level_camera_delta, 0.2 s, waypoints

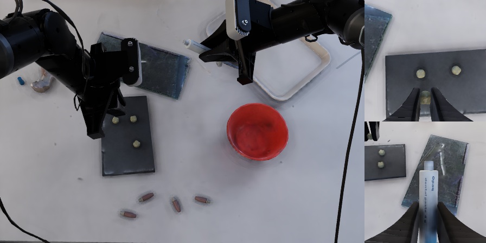R 82 591 402, -77 63 4, 2 -4 100, 16. L -74 629 304, 37 93 1, 6 -2 -100, 10. Camera 704, 6 91 40, 100 -6 0

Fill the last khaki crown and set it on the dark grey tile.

R500500500500499500484 L550464535507500466493
